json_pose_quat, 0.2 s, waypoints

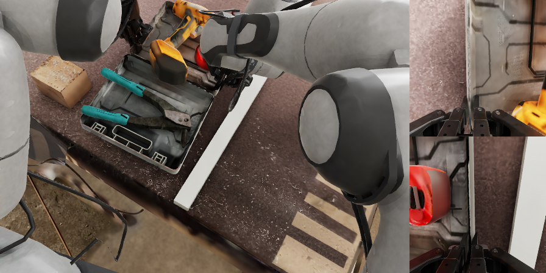R 598 54 59, 2 21 -98, -12 -97 -21, 9. L 630 305 67, -3 -21 -98, -13 -97 21, 11. Camera 5 5 847, 48 5 -88, 29 -95 11
{"right": {"position": [0.598, 0.054, 0.059], "rotation": [0.104, -0.993, 0.063, -0.002], "gripper": 0.009}, "left": {"position": [0.630, 0.305, 0.067], "rotation": [0.106, 0.992, -0.066, -0.006], "gripper": 0.011}}

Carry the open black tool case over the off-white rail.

{"right": {"position": [0.598, 0.060, 0.112], "rotation": [0.110, -0.991, 0.073, -0.010], "gripper": 0.000}, "left": {"position": [0.632, 0.296, 0.117], "rotation": [0.114, 0.991, -0.070, -0.007], "gripper": 0.000}}
